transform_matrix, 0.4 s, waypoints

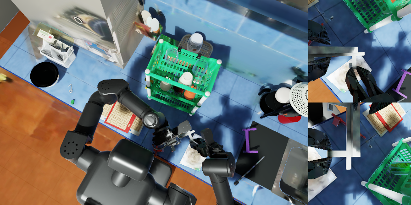R 324 -239 210, 16 45 -88, 79 -59 -16, 16. L 297 -136 279, 28 -25 -93, -60 -80 4, 31. Camera 124 -81 1435, 24 12 -96, 46 -89 0
right matrix: 0.587 0.794 0.159 0.324 0.673 -0.587 0.451 -0.239 0.451 -0.158 -0.879 0.210; gripper: 0.016
left matrix: 0.754 -0.597 0.275 0.297 -0.543 -0.801 -0.251 -0.136 0.370 0.040 -0.928 0.279; gripper: 0.031

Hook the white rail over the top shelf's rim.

right matrix: 0.588 0.793 0.158 0.324 0.673 -0.588 0.449 -0.240 0.449 -0.158 -0.879 0.210; gripper: 0.000
left matrix: 0.758 -0.595 0.266 0.311 -0.545 -0.803 -0.242 -0.146 0.358 0.038 -0.933 0.227
